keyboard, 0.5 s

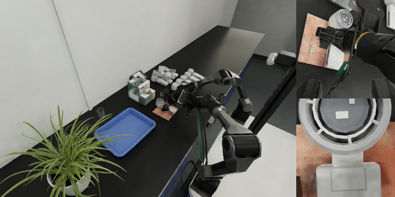R 134 813 882, -39 87 29, 57 -1 82, 69. L 206 617 707, -34 61 72, 46 -56 69, 40. Camera 842, 0 64 77, 100 0 0

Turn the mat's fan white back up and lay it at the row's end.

R> a1 f4 w1 x69 L> x1
